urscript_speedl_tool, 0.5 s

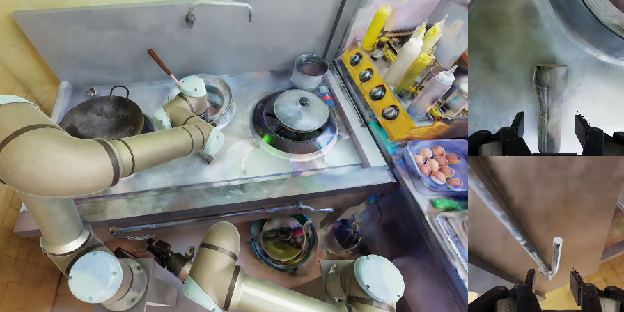R -331 1061 241, -86 1 52, -21 91 -35, 44. L -126 864 598, 0 100 0, 78 0 62, 62. Camera 944, 1 85 53, 100 -1 0

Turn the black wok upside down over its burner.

speedl(in_tool([0.000, 0.000, 0.000, 0.00, 0.00, 0.00]), a=5) # right
rq_move(126) # right
speedl(in_tool([0.206, -0.274, -0.122, -0.24, 0.05, -1.04]), a=5) # left
rq_move(76) # left
